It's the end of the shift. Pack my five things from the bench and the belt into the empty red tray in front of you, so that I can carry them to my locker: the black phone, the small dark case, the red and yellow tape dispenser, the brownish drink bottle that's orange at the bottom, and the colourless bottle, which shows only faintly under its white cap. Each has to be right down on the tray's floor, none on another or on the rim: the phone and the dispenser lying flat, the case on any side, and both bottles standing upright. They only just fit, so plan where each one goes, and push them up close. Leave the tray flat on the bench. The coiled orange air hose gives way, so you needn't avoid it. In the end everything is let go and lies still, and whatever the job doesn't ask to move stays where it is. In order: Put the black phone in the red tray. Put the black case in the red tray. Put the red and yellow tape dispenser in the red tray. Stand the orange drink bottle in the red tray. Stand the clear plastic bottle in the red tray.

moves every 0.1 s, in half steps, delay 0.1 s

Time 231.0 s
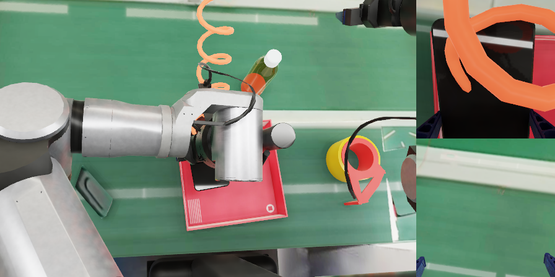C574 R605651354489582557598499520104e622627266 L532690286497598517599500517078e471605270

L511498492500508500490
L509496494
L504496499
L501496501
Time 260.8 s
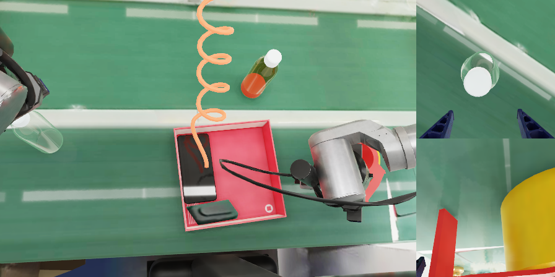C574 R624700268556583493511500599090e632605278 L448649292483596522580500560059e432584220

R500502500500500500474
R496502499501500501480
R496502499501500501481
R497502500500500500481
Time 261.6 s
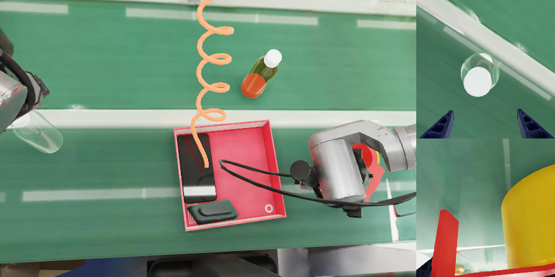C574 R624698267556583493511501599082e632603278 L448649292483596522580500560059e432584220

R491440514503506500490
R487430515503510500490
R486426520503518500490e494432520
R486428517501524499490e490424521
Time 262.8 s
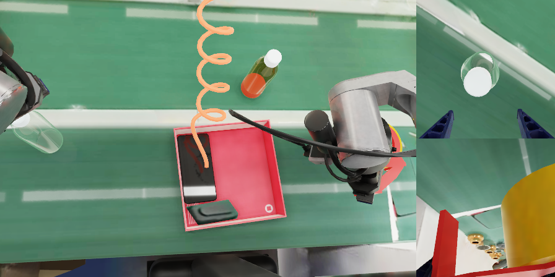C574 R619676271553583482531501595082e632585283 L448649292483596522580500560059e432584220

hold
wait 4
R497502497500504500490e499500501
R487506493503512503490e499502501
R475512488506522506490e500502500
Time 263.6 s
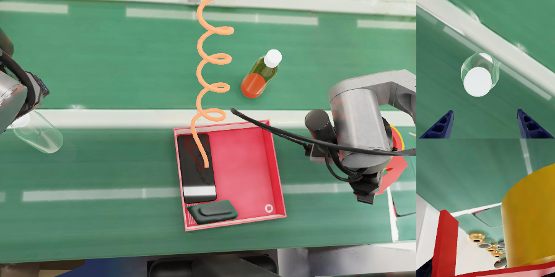C574 R618676270552583481535500594082e632585283 L448649292483596522580500560059e432584220

R462516481506534509490e500504500
R449522477507544510490e500506500
R438524477507552510490e500506500
R427522477506560511490e500506500
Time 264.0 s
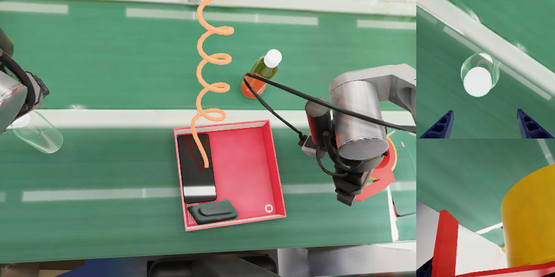C574 R608679266539587471563498578082e632585283 L448649292483596522580500560059e432584220

R417520481507568510490e501506499
R408516486506574509490e501508499
R400512492503578509490e501508499
R394508500500580508490e501506499
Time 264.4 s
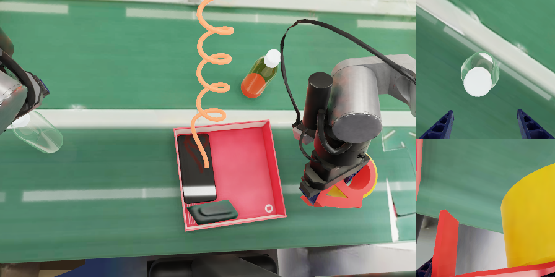C574 R589682262514591460594500533082e632587283 L448649292483596522580500560059e432584220

R391502512499582507490e501506499
R392496525496582507490e501508499
R396492532491578506490e501508499
R405488540490576504490e501508499
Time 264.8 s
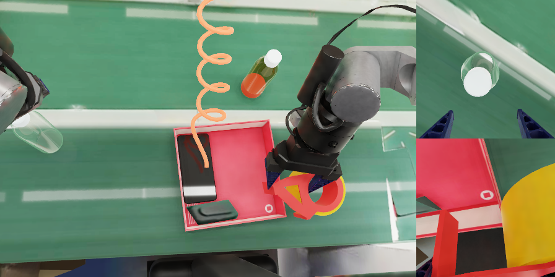C574 R567682266485589457596504474082e632588282 L448649292483596522580500560059e432584220

R412486544489570506490e501506499
R425484546489562506490e501506499
R439486546489554503490e501506499
R450486541490544504490e500506500
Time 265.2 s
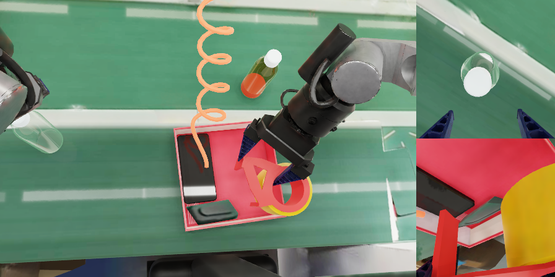C574 R552678276464585462574502432082e632589282 L448649292483596522580500560059e432584220

R463490531493532504490e500504500
R479494518494518503490e500504500
R491498508499506501490e500502500
R496500501
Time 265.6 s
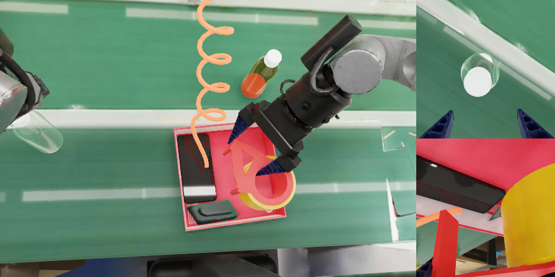C574 R547677280457583465563500422082e632589282 L448649292483596522580500560059e432584220

R496500499
R496500499
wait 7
R500512500
R499524499
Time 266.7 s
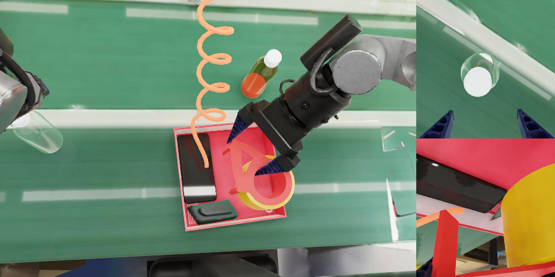C574 R547678280456583465563500422082e632591282 L448649292483596522580500560059e432584220

R500544497
R501558499
R504538499
R503532500
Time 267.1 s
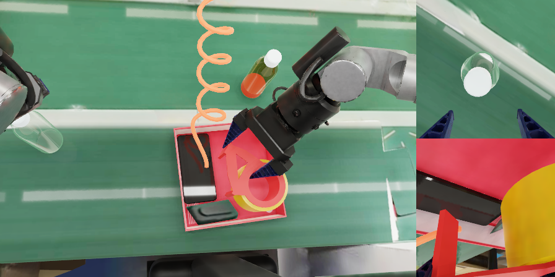C574 R546686279456583465563500422082e630596282 L448649292483596522580500560059e432584220

R501536501
R503540500
R503526503
R501520501
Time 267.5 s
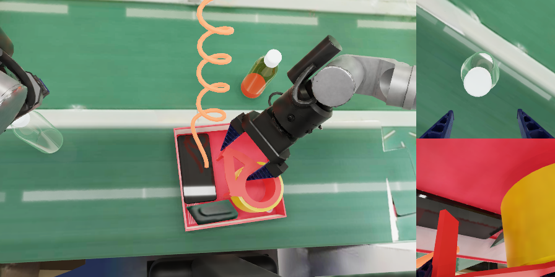C574 R546693279456583465563500422082e628600281 L448649292483596522580500560059e432584220

R501520501
R503520500
R504516501
R504514501
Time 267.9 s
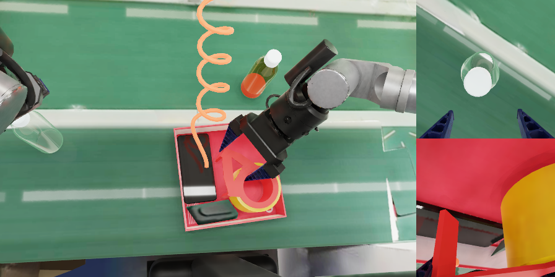C574 R546696279456583465563500422082e627602281 L448649292483596522580500560059e432584220

R503510500
R503510500
R501512501
R501512501
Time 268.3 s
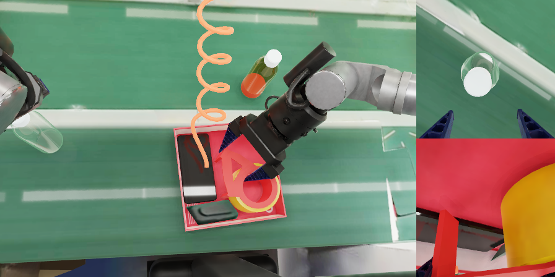C574 R546698279456583465563500422082e626603280 L448649292483596522580500560059e432584220

R503508500
R503504500
R503504500
R503502500
R503502500
R503502500
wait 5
R503502500500500500514
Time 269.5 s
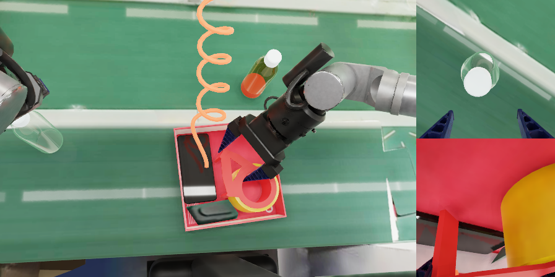C574 R546698279456583465563500422082e626604280 L448649292483596522580500560059e432584220

R503502500500500500514
R501500501500500500510
R497496503
R497474503
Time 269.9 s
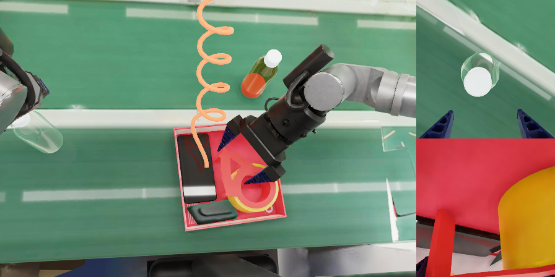C574 R547699279456583465563500422094e627602280 L448649292483596522580500560059e432584220

R499452501
R496424501506500494490
R496408499509500489490
R496400499513500487479
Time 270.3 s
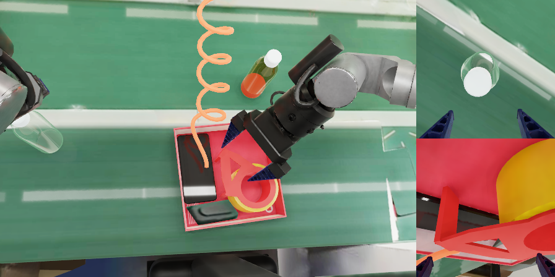C574 R547685280460586468561499421085e629592282 L448649292483596522580500560059e432584220

R501404499514502483484
R500420497513500485482
R500436497513498487490
R501468499507498493495
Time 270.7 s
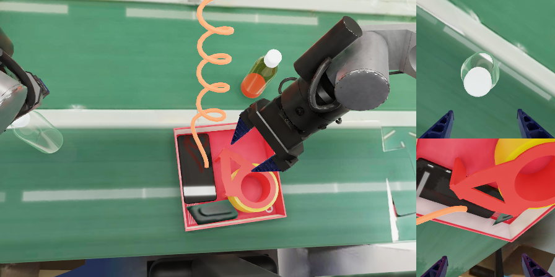C574 R547669280469592477559500420061e628576284 L448649292483596522580500560059e432584220

R499490499
hold
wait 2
R501502507503500497500e496500501
R505504537510496490500e482500504
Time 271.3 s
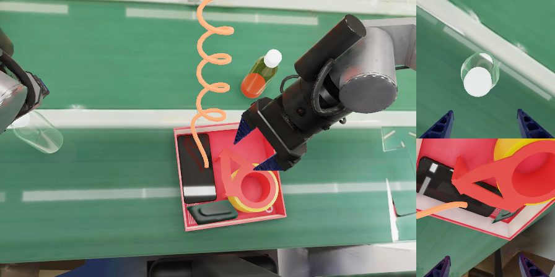C574 R547668280471593478560500420061e626572284 L448649292483596522580500560059e432584220

R509504575517494480500e463500508
R512496609526496475500e446498508
R517486629530500468500e436496507
R523472637533504462500e426498505
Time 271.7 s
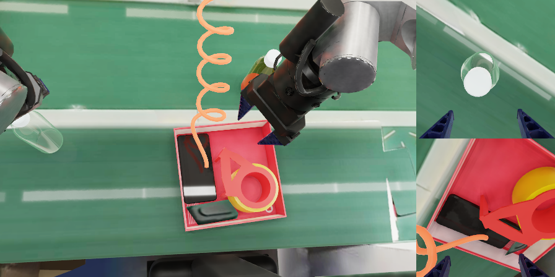C574 R552668304494600497563501422061e615572285 L448649292483596522580500560059e432584220

R526456632534508461500e422498501
R530442616530514462500e425498498
R530436594524518465500e429498494
R528440568521520470500e438498491
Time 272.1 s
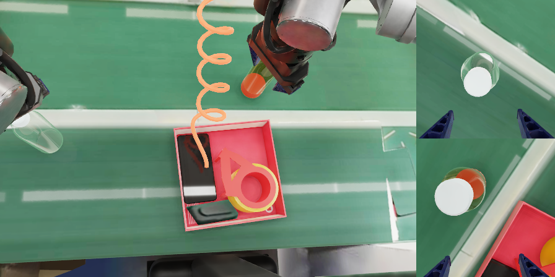C574 R559658324520597514557500418061e603572285 L448649292483596522580500560059e432584220

R522452543514518477500e455498491
R514468523507510487500e472500494
R504486510504504496500e490500498
R500496503
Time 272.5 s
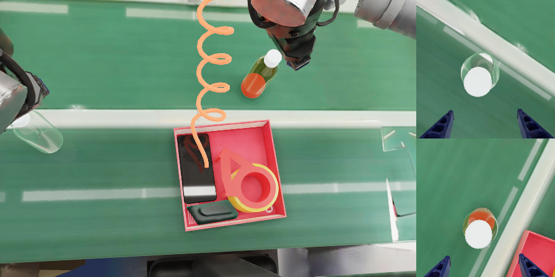C574 R562651330532593519550501413061e595572284 L448649292483596522580500560059e432584220

hold
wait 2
R500516503
R503534506
R506548506
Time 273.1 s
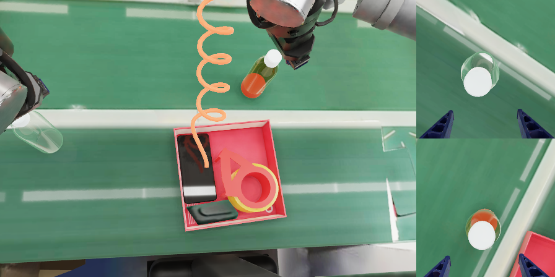C574 R562654331532593520550501414061e595574284 L448649292483596522580500560059e432584220

R507546507
R506540506
R506526503
R506522503
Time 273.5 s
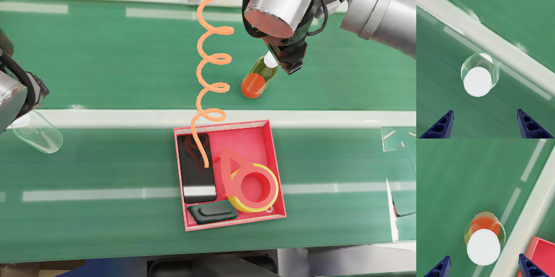C574 R563661332532593519550501413061e594578284 L448649292483596522580500560059e432584220

R506522503
R504522501
R504516501
R504514501
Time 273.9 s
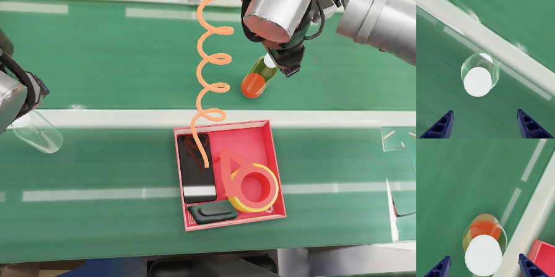C574 R564665332532593520550501413061e594580284 L448649292483596522580500560059e432584220

R504512501
R501512501
R501512501
R503514500
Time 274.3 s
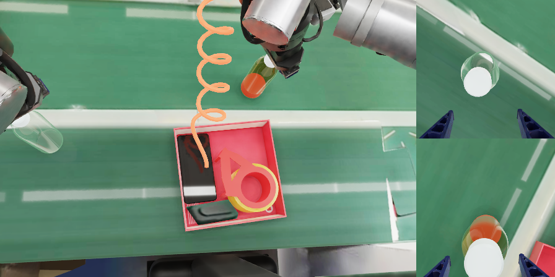C574 R564667332532593520550501413061e594581284 L448649292483596522580500560059e432584220

R503508500
R503504500
hold
hold
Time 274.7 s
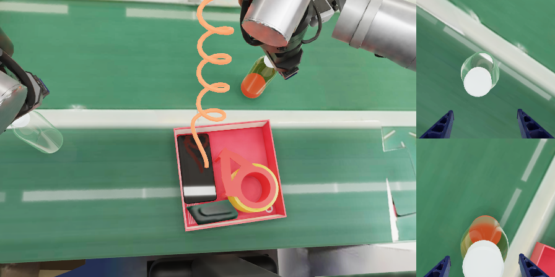C574 R564668332532593519550501413061e594582284 L448649292483596522580500560059e432584220

hold
R501502501500500500460
R501502501500500500460
R500502500500500500469
R500500500500500500485
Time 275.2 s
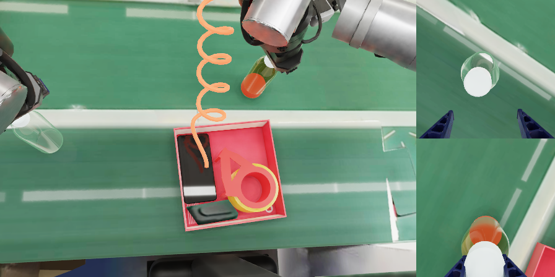C574 R564668333532593520550501413031e594582284 L448649292483596522580500560059e432584220

R500500500500500500485
R500500500500500500485
R500494500
R500488500
R501476499
R499462499
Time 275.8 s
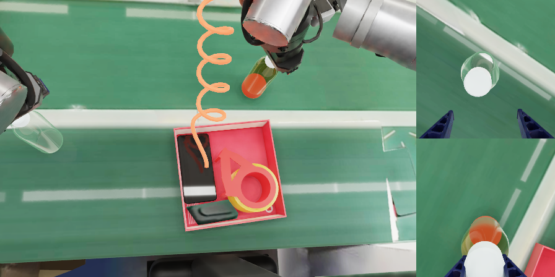C574 R565666332532593519550500413031e594580284 L448649292483596522580500560059e432584220

R496448499500504500490
R496440496500506500490
R497436497501510501490
R499438496501514501490
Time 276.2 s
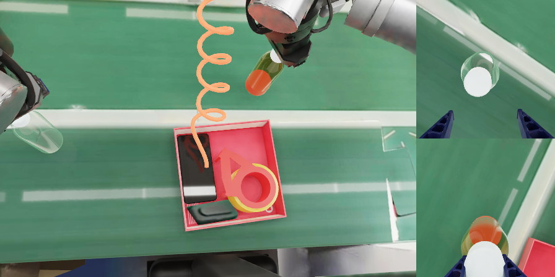C574 R565656331533593517546500411031e595576284 L448649292483596522580500560059e432584220

R496448496501516501490
R497458497501516501490
R497476500500508500490
R496490501
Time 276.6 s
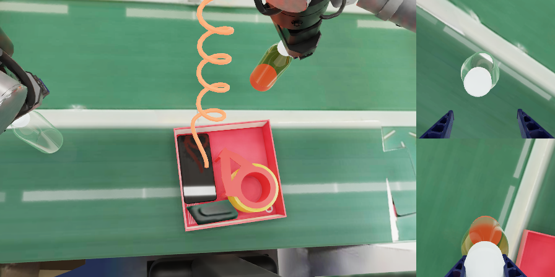C574 R565649330535593514538500407031e594572284 L448649292483596522580500560059e432584220

R497494500
R499494499
R497494500
hold
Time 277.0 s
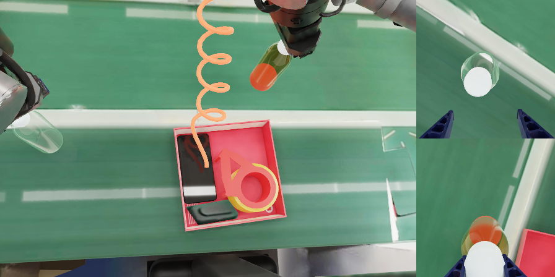C574 R564648330535593514538500407031e593572284 L448649292483596522580500560059e432584220

hold
hold
hold
R497500494e504498501
R490500484501500501490e510494502
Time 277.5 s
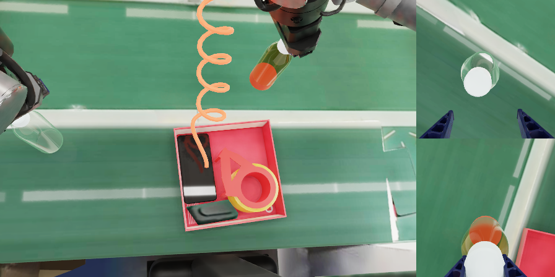C574 R564648329535593514538500407031e594571284 L448649292483596522580500560059e432584220

R482500467e514488503
R478498452501498504490e518482502
R478500435e523478503
R485500422e523478500
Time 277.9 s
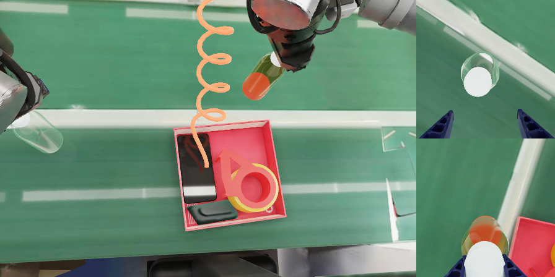C574 R560648320533593515537502407031e597568284 L448649292483596522580500560059e432584220

R491502411e523478500
R505500408e525476500
R514500408e527476499
R522502414499498499490e521480499
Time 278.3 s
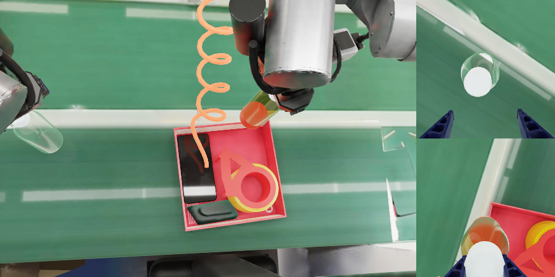C574 R560648299533593515537502407031e602563284 L448649292483596522580500560059e432584220

R526502427499498496490e517484497
R525500445e513488499
R517500466e507492499
R507500487e504496499
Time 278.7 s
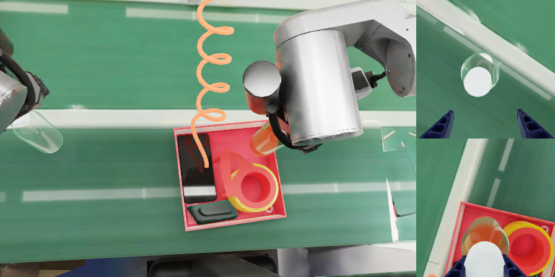C574 R564648290534593515538501408031e604561284 L448649292483596522580500560059e432584220

hold
hold
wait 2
R501518499
R501534496
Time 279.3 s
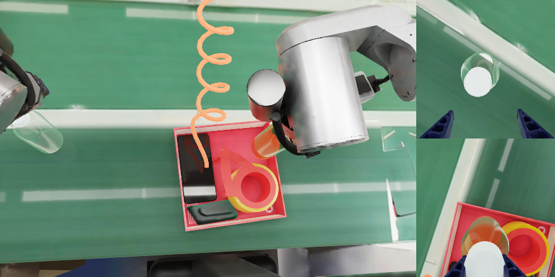C574 R564649290534593515538501407031e604562284 L448649292483596522580500560059e432584220

R503550494
R503552494
R503548494
R501526496
